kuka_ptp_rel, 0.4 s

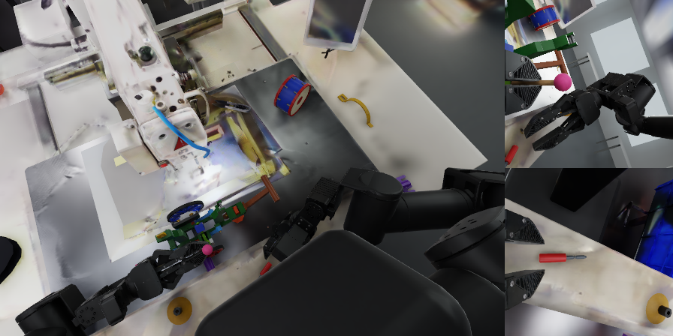R joints -1 -57 42 -149 20 41 72, 172 -65 17, -19 47 -86, 92 40 1, 32. L joints -68 62 -126 -93 26 -62 -9, 257 71 117, 0 -100 -2, -94 1 -33, 6. Camera 137 14 757, 35 -19 -92, -47 -88 0

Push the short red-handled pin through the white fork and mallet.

R: PTP_REL {A1 -0.20, A2 2.51, A3 3.93, A4 2.99, A5 3.23, A6 -0.82, A7 -1.35}
R: GRIP(31.1)
L: GRIP(0.0)
